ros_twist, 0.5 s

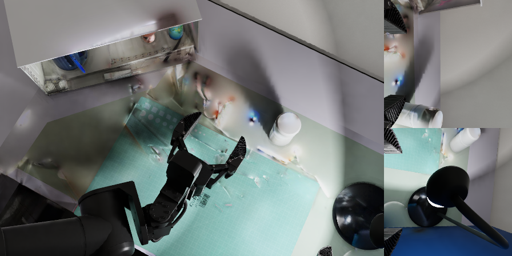R 260 -243 193, 54 4 -84, 11 -99 3, 105. L 389 73 85, 94 -7 -33, -7 -100 2, 92. Camera 164 22 941, 22 12 -97, 47 -88 0

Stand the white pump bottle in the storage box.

right_twist: {linear: {x: 0.000, y: 0.000, z: 0.000}, angular: {x: 0.00, y: 0.00, z: 0.00}}
right_gripper: {position: 0.105}
left_twist: {linear: {x: 0.019, y: -0.115, z: -0.010}, angular: {x: -0.01, y: -0.01, z: -0.42}}
left_gripper: {position: 0.092}
